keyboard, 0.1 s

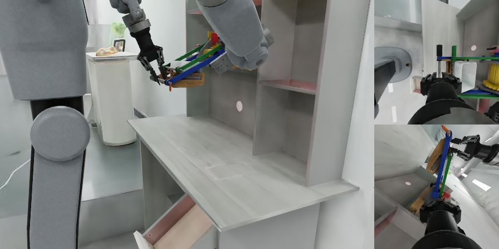R 128 21 985, -6 0 100, -60 -80 -3, 0. L -91 135 1007, 35 93 11, 85 -37 37, 22. Camera 410, 0 28 96, 100 0 0

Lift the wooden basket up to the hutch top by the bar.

L> f1 x3
